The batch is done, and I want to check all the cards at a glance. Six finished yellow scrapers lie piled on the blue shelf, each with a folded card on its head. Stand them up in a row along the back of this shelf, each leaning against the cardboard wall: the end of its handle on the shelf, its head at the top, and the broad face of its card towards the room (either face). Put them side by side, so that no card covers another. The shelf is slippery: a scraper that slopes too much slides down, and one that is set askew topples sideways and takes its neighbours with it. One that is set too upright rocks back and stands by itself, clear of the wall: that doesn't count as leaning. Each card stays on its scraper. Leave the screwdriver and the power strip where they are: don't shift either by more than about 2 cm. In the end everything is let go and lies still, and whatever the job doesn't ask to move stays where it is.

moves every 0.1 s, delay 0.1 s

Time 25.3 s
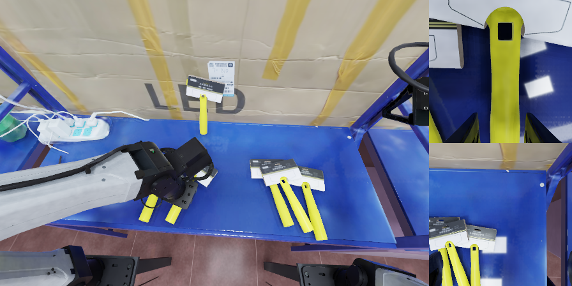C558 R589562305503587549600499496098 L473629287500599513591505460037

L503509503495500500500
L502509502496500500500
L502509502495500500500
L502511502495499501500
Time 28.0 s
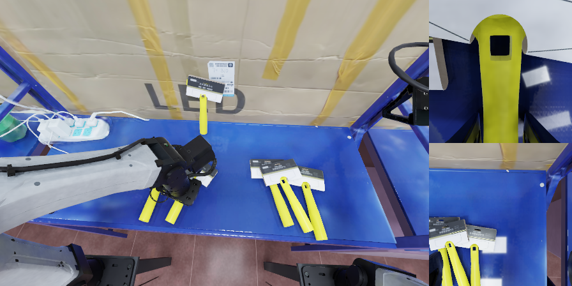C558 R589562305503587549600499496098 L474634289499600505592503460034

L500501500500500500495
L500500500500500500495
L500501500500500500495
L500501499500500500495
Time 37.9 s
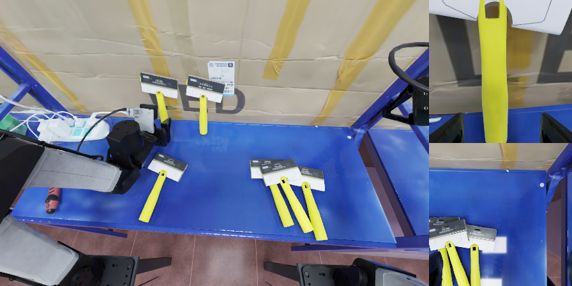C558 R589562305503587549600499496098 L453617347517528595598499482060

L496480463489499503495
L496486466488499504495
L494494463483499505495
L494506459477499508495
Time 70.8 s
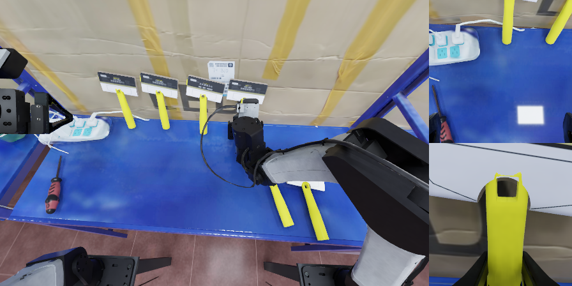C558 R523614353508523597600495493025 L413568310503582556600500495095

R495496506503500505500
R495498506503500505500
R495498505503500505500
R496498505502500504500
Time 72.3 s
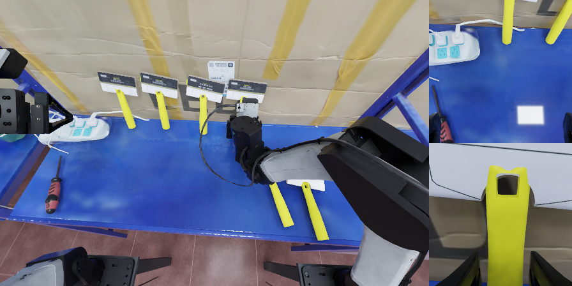C558 R522615354507523597600499493050 L413568310503582556600500495095

R499493503
R499492503503501502500
R499492503503501502500
R498490495503501502500
R498489487503501501500
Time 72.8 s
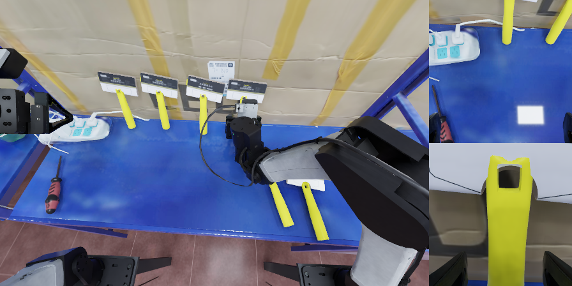C558 R521615354507524597600499493060 L413568310503582556600500495095

R499487478
R500484469
R500472463503501503500
R501463460503501504500
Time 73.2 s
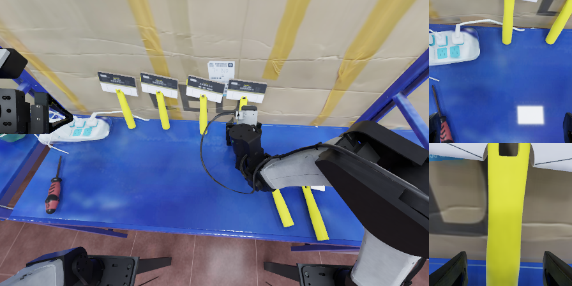C558 R521618348507526596600497494060 L413568310503582556600500495095

R504465466503502504500
R513473465497502502495
R521483464491502501495
R525489462488502500495
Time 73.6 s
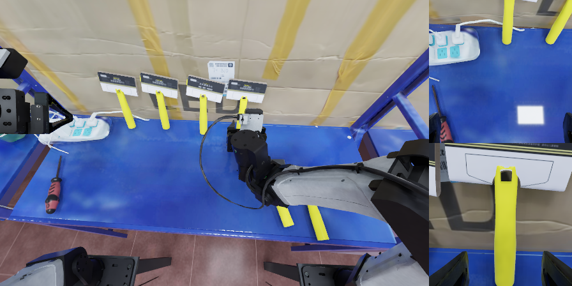C558 R522609337505527596600500495057 L413568310503582556600500495095

R526490461485501500495
R527497459482499499495
R525503461481498498495
R527507460480498497495
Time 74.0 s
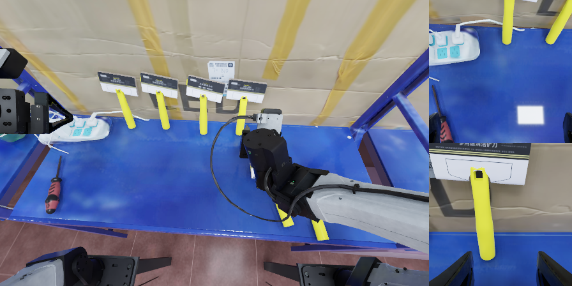C558 R528603329505536593600502494050 L413568310503582556600500495095

R529511458479498497495
R528511461480498497495
R531510460480498497495
R533512460479498497495
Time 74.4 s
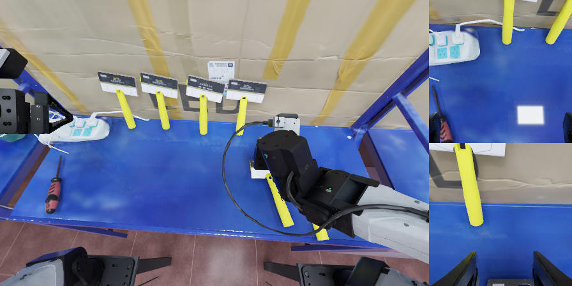C558 R536602317503554584600501496042 L413568310503582556600500495096

R530512462481498498495
R531511461481498498495
R530512460481497499500
R529513462482497499500
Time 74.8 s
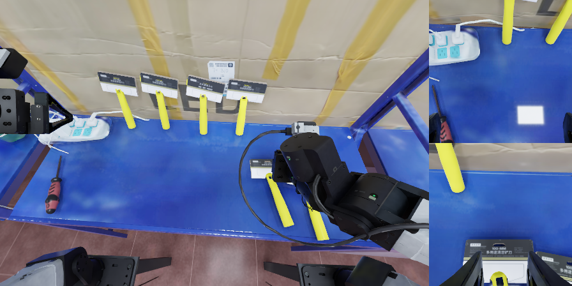C558 R545605307502568573600500497036 L413568310503582556600500495096

R530513461482497499500
R530516459481496498500
R529516460481495497500
R527516461482494497500
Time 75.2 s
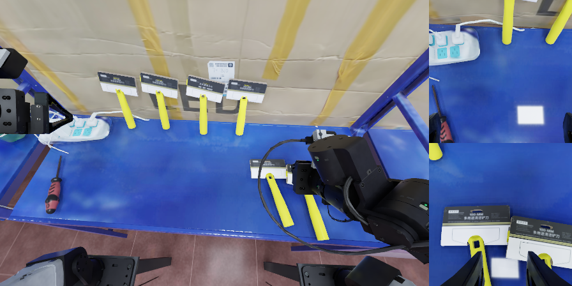C558 R554607298502579561600501495035 L413568310503582556600500495096

R523516464483493497500
R520514467485493498500
R516512471487493498500
R510510477491493498500
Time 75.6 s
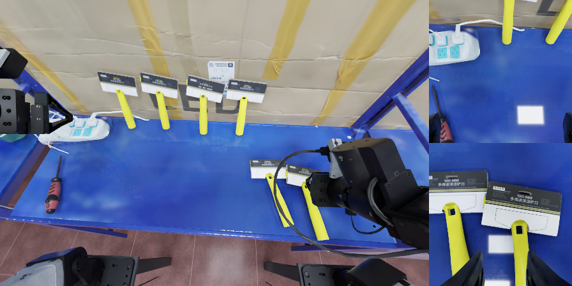C558 R561610290502587549600501495035 L413568310503582556600500495096

R508508481492493498500
R507507484494494499500
R508506486495495499500
R507505487496495499500
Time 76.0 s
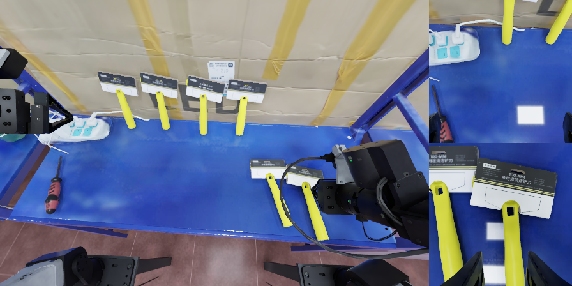C558 R565612285501591541600500498035 L413568310503582556600500495096

R506505487496495499500
R506505487496496498500
R506505488496496498500
R504504490498496499500
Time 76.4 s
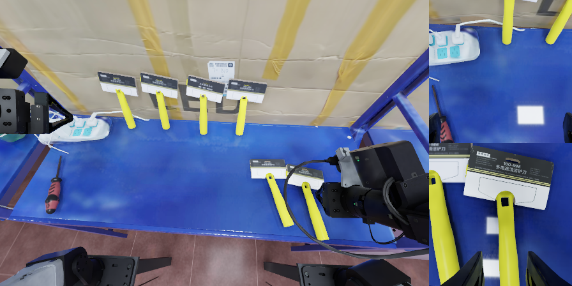C558 R566613282500593537600500498035 L413568310503582556600500495096

R503503493499496499500
R501502494500496499500
R501503495500496499500
R501502496500497499500
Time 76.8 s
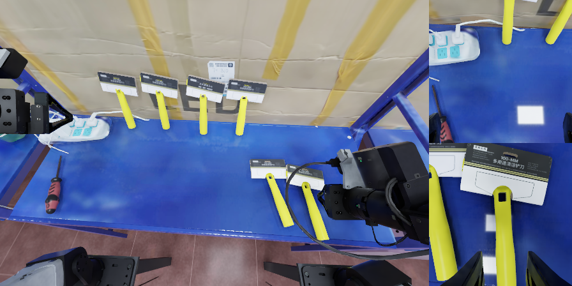C558 R567613281500593536600500499035 L413568310503582556600500495096

R501502496500497499500
R501502496500497499500
R501502496500497499500
R501502496500497499500
R501502496500497499500
R501502497500497499500
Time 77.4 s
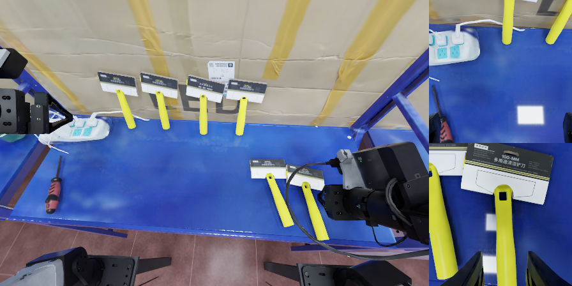C558 R567613281500593536600500500035 L413568310503582556600500495096

R501502497
R501502498
R501501498
R500501499
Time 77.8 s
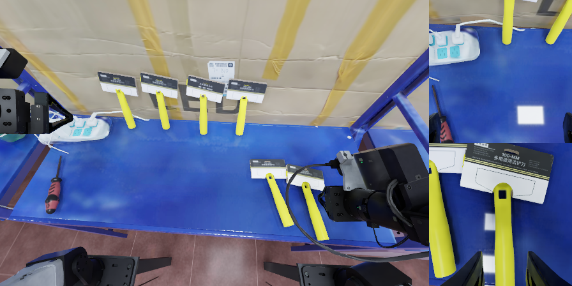C558 R567613281500593535600500501035 L413568310503582557600500495096

hold
R500509499497499500500
R500518499494498500500
R500531499489497501500
R499536501488497502500
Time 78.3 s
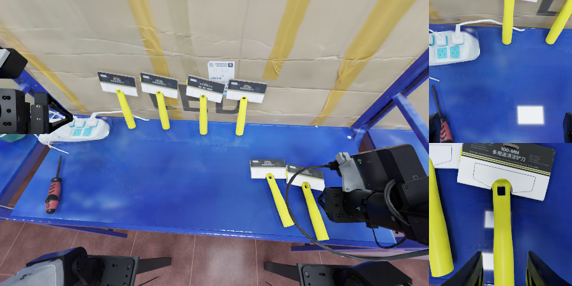C558 R568616280500595532600500501035 L413568310503582557600500495096

R498527503492497502500
R496522505495496502500
R496517507497496502500
R497518505496497502500
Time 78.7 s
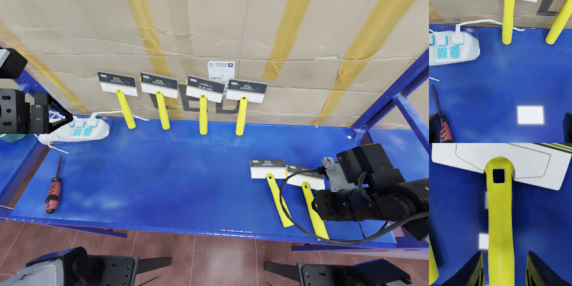C558 R568626279499598519600501502035 L413568310503582557600500495096

R498517503495498501500
R497514503497498501500
R497512504497498501500
R498510502
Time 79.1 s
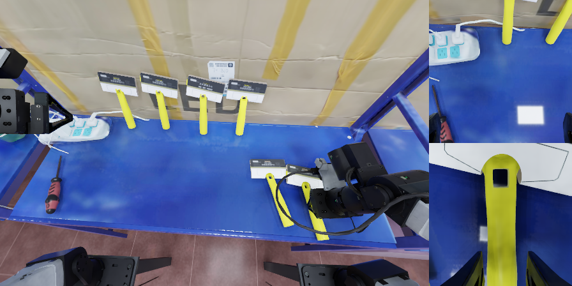C558 R568631280498599512600502503035 L413568310503582557600500495096

R498509502498499501500
R499509501498499500500
R499511500497499500500
R499510500497499500500
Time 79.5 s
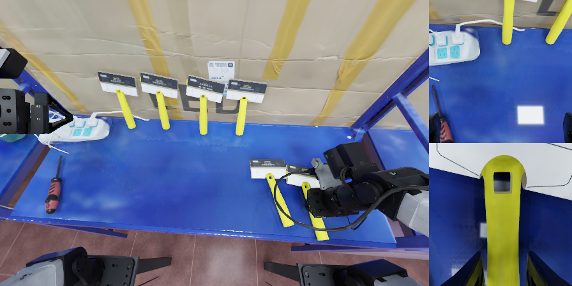C558 R567634280498600509600502504035 L413568310503582557600500495096

R499507500
R499504500
R499503500
R499502500
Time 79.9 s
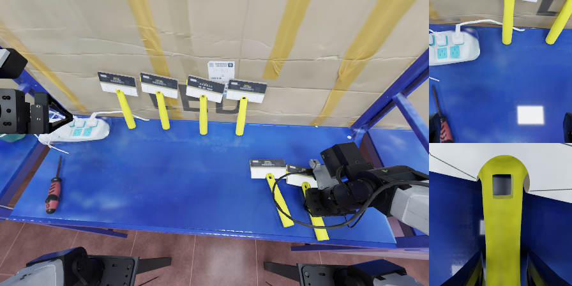C558 R567636280498600507600502504035 L413568310503582557600500495096

R499502499
R499502498
R499502498
R499502498
R499502498
R499502498
R499502499
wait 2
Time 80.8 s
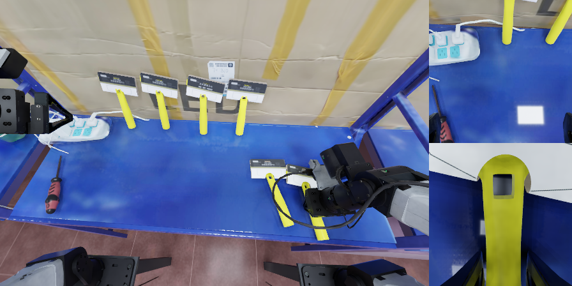C558 R567636280498600507600502504035 L413568310503582557600500495096

hold
hold
R500501500500500500495
R500500499500500500495
R500500499500500500495
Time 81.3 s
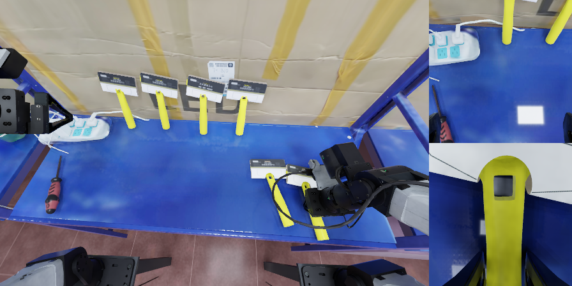C558 R567636280498600507600502504032 L413568310503582557600500495096

R500500499500500500495
R500500499500500500495
R500500499500500500495
R500500499500500500495
